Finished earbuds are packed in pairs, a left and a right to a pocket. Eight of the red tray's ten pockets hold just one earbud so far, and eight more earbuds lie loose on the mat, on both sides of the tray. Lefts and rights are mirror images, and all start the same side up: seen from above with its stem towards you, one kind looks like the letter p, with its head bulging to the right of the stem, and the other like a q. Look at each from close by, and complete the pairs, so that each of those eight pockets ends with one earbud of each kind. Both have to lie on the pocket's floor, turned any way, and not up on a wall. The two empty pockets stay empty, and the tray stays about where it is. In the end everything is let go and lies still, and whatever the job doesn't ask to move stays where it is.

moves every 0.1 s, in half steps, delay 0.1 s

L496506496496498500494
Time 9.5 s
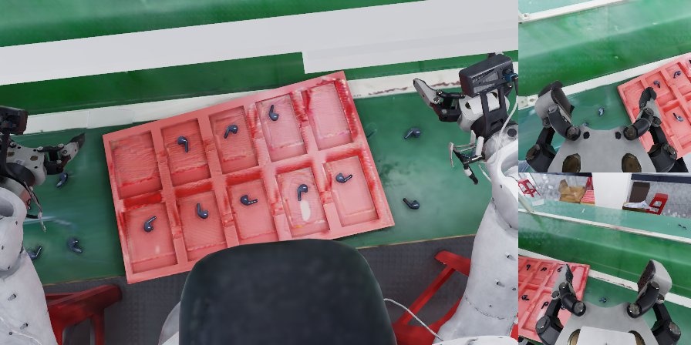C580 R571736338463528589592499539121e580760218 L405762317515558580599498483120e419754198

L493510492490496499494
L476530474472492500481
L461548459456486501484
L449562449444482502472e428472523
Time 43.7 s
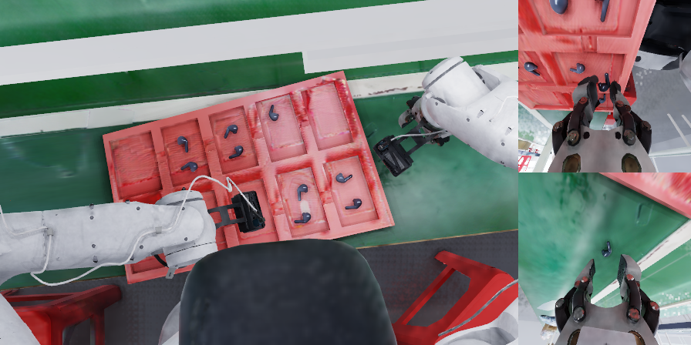C580 R576796323500600499441500581042e612687270 L468792270500600500527500404019e395704258

hold
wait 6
R500514498 L500512500
R500528498 L500526502
R502538496 L500536498496500500500
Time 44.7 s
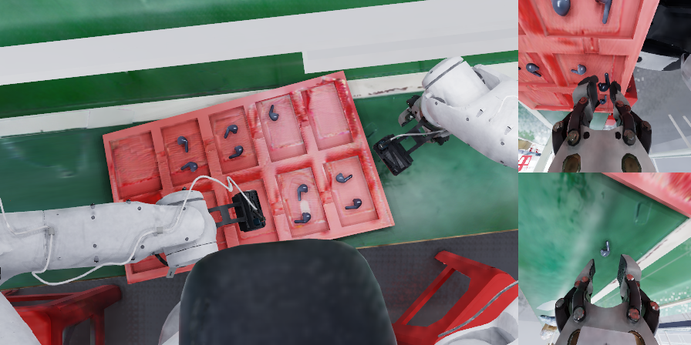C580 R575797324500600500441500581042e611687271 L468793271500600501527501404019e396704259

R502540496e472496524 L500538496
R500532496e472488524 L498530498e508498506
R506518498 L498520496e507492508
R502508502500500498471 L496510500500500500514
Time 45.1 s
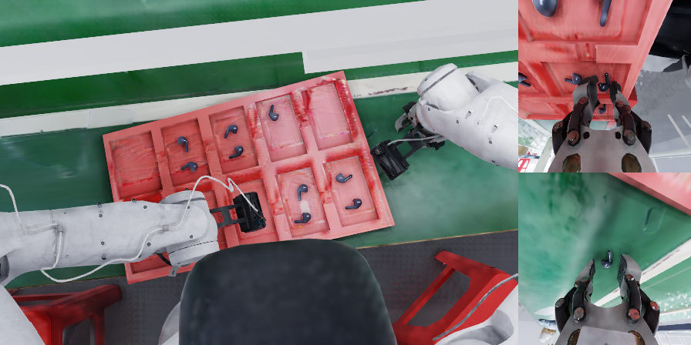C580 R575804323500600500441500581042e607687274 L468800271500600500527499404019e397706259

R500506500500500498471 L498504500500500500512
R500504500500500500482e485486511 L498502500500500500508
R500502500500500500494e487486509
R500502500500500500494
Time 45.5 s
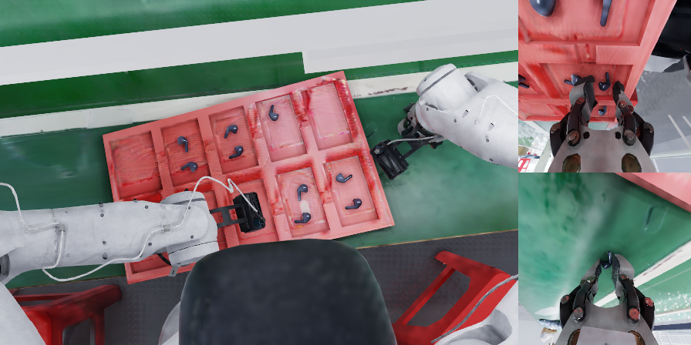C580 R576805323500600500441500581019e606686275 L468800271501600500527500404030e398705260

R500502500500500500494
R500502500500500500504
R500490500 L498492500
R500478498 L500482500
R498456500 L500468500
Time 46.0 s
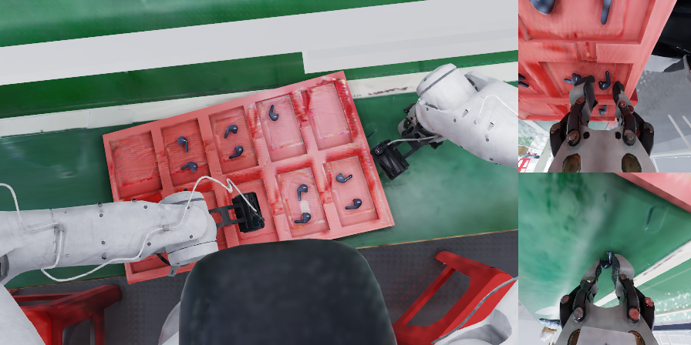C580 R576804323501600500441501581019e606684275 L468800271500600500527499404030e397705260

R494444502e496452494 L498458502
R470446502500506500500e482450505 L471454508502496500505
R450452501500510498500 L447454513502494500505e454452471
R416474497500516500500 L415460517500490500514e435448448
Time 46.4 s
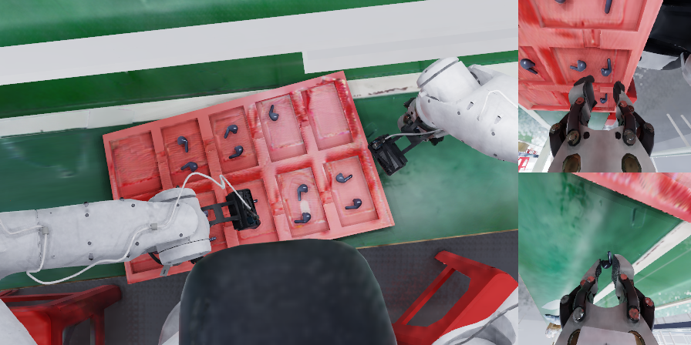C580 R572794323501600499444501583019e604678275 L464792271500600500529500404032e392700257

R392490495502520500500 L392468521500488500512
R380498490500520500500e425490543 L380474522500484500518
R380500488498520500500 L380474522502484500512
R380500492500520500500 L378474522502484500511
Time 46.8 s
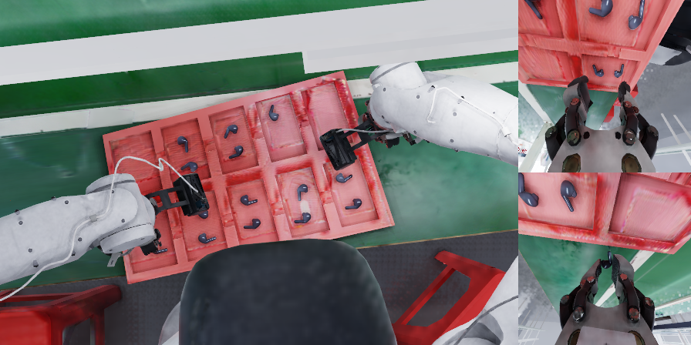C580 R551791321500600499459501591019e593675281 L442786275500600499537499407052e379691242

R382502494502520500500 L378474524500486500505
R382502492500520500500 L378474524500484502500
R380502492500520500500e426532523 L378474526502484502500
R394504495500518500500e439536518 L392476523502486500500
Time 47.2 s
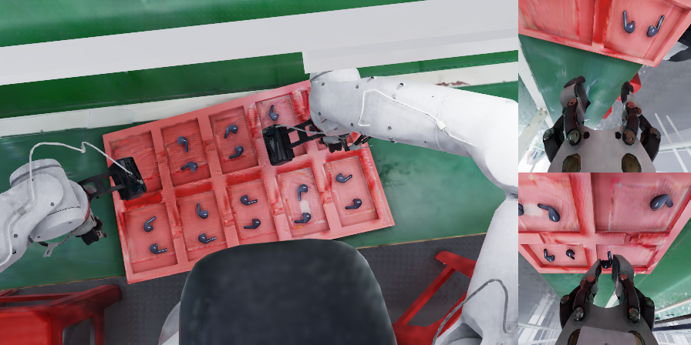C580 R527791320501600500474501597019e577677288 L417781279500600499545499411059e372687226

R404506490498518502500 L406478522502486500500
R440504496500512500500 L441484514502492500500
R468502498 L469490510
R490502501 L492496505
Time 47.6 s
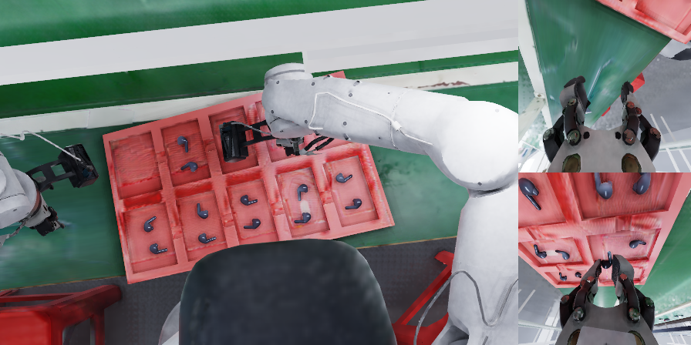C580 R511792318500600499484501599019e567682290 L401778282500600499551500414059e370685218

R494500500 L498496504
hold
hold
hold
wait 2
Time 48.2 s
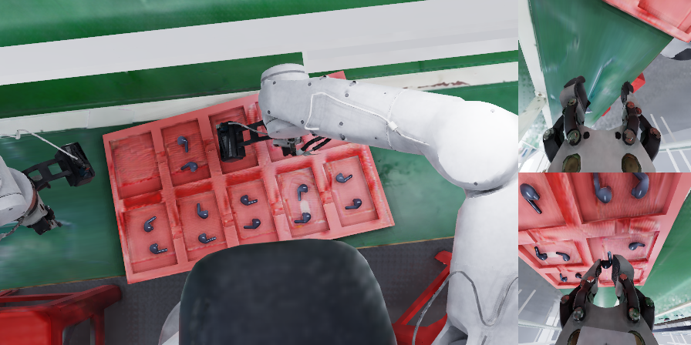C580 R510792318500600499484501599019e566682290 L400778283500600500551500414059e370685218

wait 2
R502512502
R502526502502502500500
R502538500
R502540498
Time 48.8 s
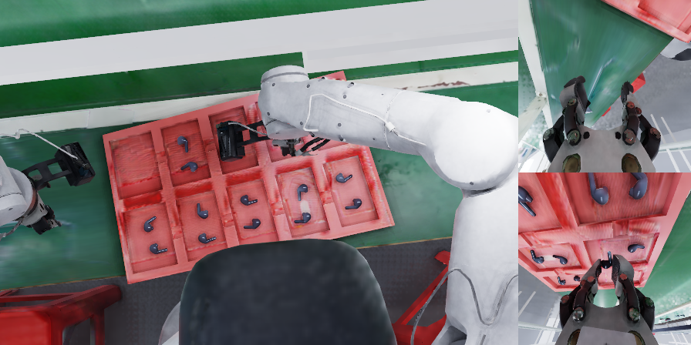C580 R510795319500600500485500599019e565684290 L400777283500600500551500414059e370685218

R502530498
R502522498
R502512500500500500514
R502508498500500500512
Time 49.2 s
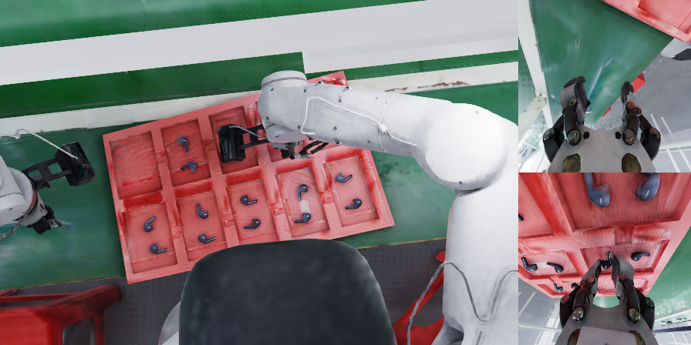C580 R510800319500600500486500599020e564687291 L400777283500600500551500414059e370685218

R500504500500500500508
hold
hold
hold
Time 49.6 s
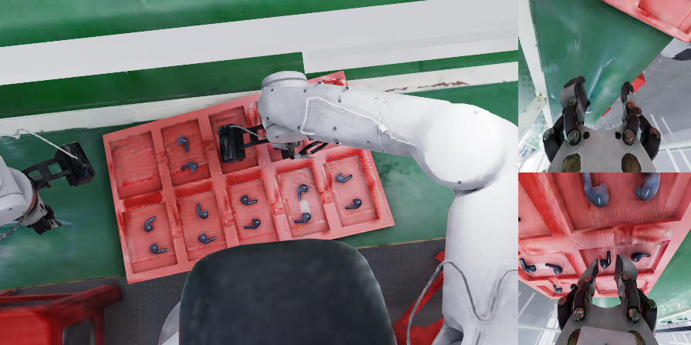C580 R510801319500600500486500599029e564687291 L400777283500600500551500414059e370685218

hold
R502492498
R502484498
R504468500
R504458502
R528454506500506502506
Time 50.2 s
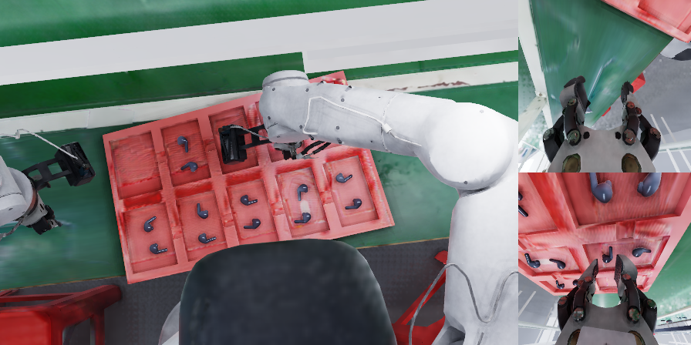C580 R511797318501600500485500599029e566685290 L400777283500600500551500414059e370685218

R552454505500512502506
R588462508500518500514
R610468507500522500512e606486473
R626472508500526500517e617496463
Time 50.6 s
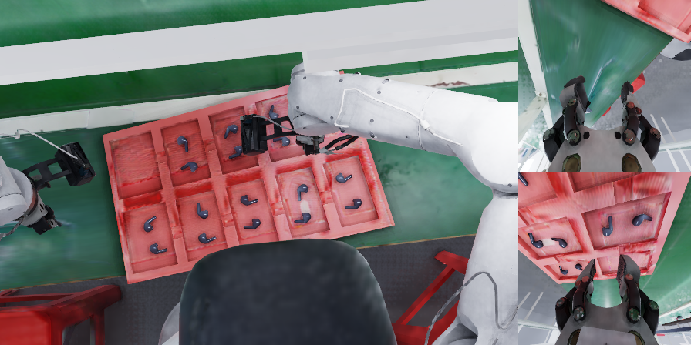C580 R520790319500600499492501600039e575679289 L400777283500600500551500414059e370685218

R620472506500526502512
R620472508502524500510
R624474506500524500505
R624472506500524500500e592508436
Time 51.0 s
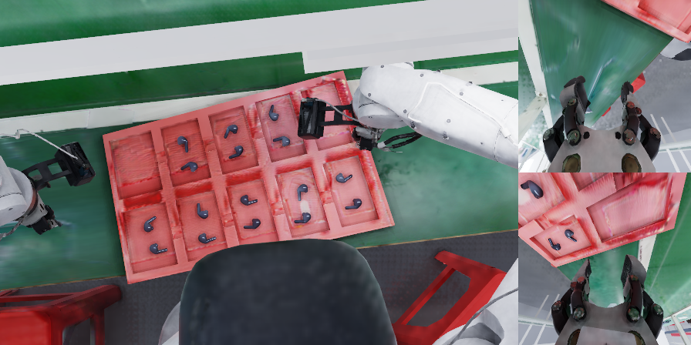C580 R549784320500600499512501599058e598677279 L400777283500600500551500414059e370685218

R624472508502524500500e587518431
R602476507502522504500
R590478506500520502500
R560486506500514500500
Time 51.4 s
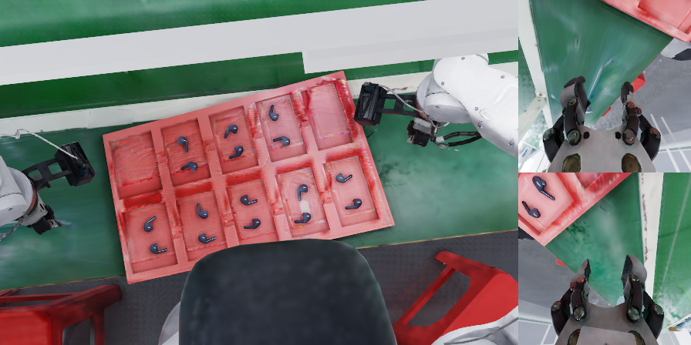C580 R572780321500600499527501596059e613679267 L401777283500600500551500414059e370685218

R532492504502508500500
R510494501
R504496500
hold
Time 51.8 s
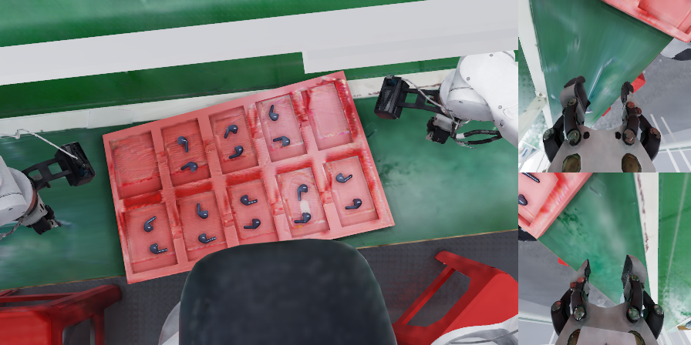C580 R578778321500600499532501595059e617679264 L401777283500600500551500414059e370685218

hold
hold
hold
hold
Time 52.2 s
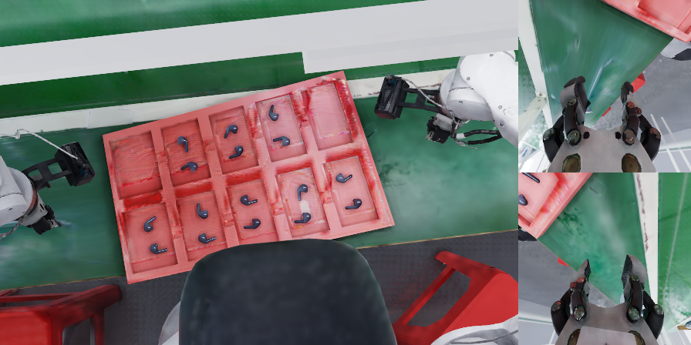C580 R578778322500600500532500595059e617679263 L401777283500600500551500414059e370685218

hold
hold
hold
hold
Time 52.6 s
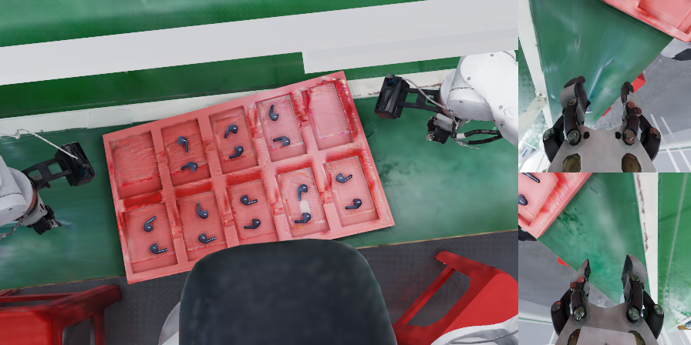C580 R578778322500600500532500595059e617679263 L401777283500600500551500414059e370685218

hold
hold
hold
hold
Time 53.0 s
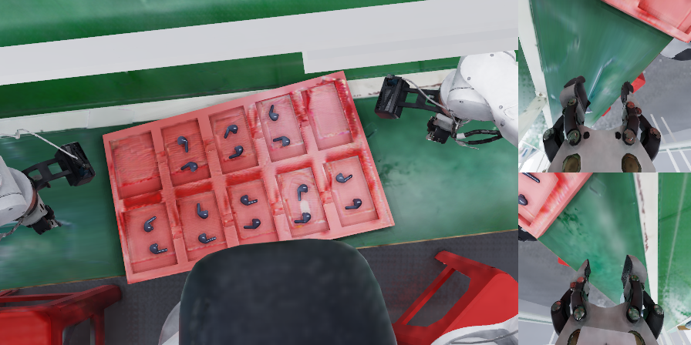C580 R578778322500600500532500595059e617679263 L401777283500600500551500414059e370685218

done
